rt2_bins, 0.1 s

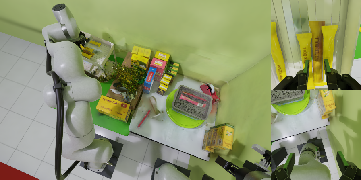R 156 -356 487, 22 -6 -97, -25 -97 1, 91. L 599 618 255, 2 0 -100, -100 10 -2, 36. Camera 107 26 1134, 33 12 -93, 34 -94 0

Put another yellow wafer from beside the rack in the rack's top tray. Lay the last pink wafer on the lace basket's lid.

0 130 134 122 128 129 128 0 124 127 138 128 127 129 155
